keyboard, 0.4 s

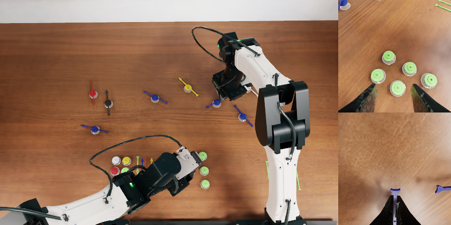R 177 875 416, -6 99 -11, 50 -7 -86, 3. L 47 821 170, 61 68 40, 55 0 -84, 39. Camera 897, -1 92 38, 100 1 0

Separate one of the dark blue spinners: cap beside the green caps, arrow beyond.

R> a19 r13 s37 q2 x3 L> a3 r8 w21 i2 q2 l3
